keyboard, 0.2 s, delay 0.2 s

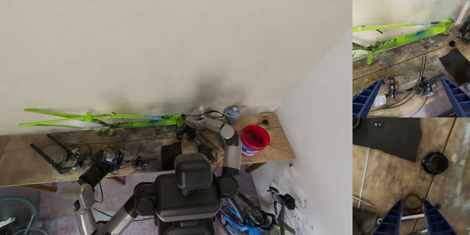R 81 1244 549, -11 99 -5, -40 0 92, 33. L -393 967 305, 26 57 78, 95 -2 -30, 102. Camera 1293, -1 86 51, 100 2 0

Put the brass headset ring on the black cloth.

R> a36 r2 s26 e15 j4 x11
